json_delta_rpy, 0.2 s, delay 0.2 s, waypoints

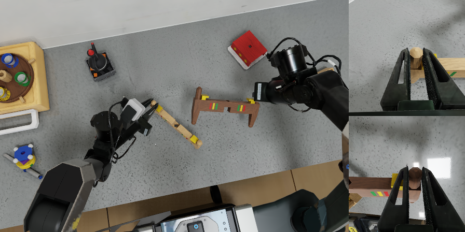R 369 -250 134, 25 21 -95, -20 -95 -26, 14. L 410 51 100, 55 -75 -36, -80 -60 1, 14. Camera 199 27 902, 20 -4 -98, -20 -98 0

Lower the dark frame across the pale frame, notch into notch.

{"right": {"position": {"x": 15.6, "y": 78.4, "z": 40.5}, "rotation": {"roll": -5.6, "pitch": -27.4, "yaw": 21.9}, "grip": 0.00}, "left": {"position": {"x": 0.1, "y": -0.8, "z": -3.2}, "rotation": {"roll": -0.3, "pitch": -0.8, "yaw": -0.2}, "grip": 0.00}}
